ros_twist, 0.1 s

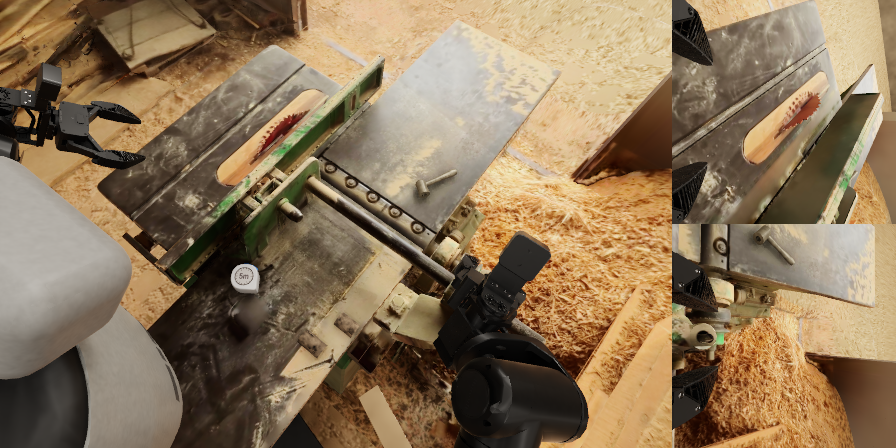R 594 -222 141, 69 16 -70, 22 -97 0, 55. L 262 448 102, 74 -29 -60, -38 -92 -2, 92. Camera 223 -247 844, 28 35 -90, 78 -63 0

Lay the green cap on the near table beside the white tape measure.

right_twist: {linear: {x: -0.004, y: 0.005, z: -0.087}, angular: {x: 0.00, y: 0.02, z: 0.00}}
right_gripper: {position: 0.047}
left_twist: {linear: {x: 0.000, y: 0.000, z: 0.000}, angular: {x: 0.00, y: 0.00, z: 0.00}}
left_gripper: {position: 0.092}
